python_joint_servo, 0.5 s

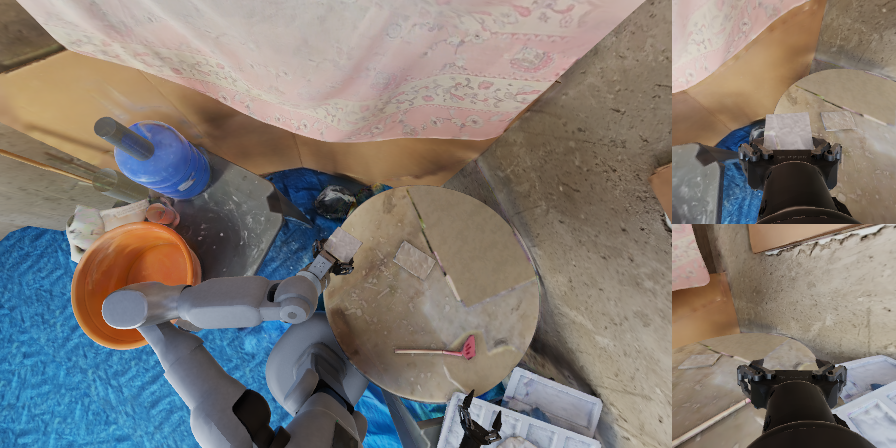R joints -118 68 57 128 33 -10 -9, 378 -371 216, 96 4 -27, 3 -100 -5, 102. L joints -55 -5 86 -130 -148 36 -69, 449 302 329, 56 2 -83, 3 -100 0, 93. Camera 385 260 1198, 13 11 -98, 63 -77 -1
right.servo_j([-2.056, 1.184, 0.994, 2.238, 0.582, -0.183, -0.165])
right.gripper.move(0.102)
left.servo_j([-0.962, -0.089, 1.492, -2.269, -2.583, 0.620, -1.196])
left.gripper.move(0.093)

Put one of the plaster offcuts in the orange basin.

left.servo_j([-0.968, 0.109, 1.487, -2.330, -2.586, 0.587, -1.341])
left.gripper.move(0.052)
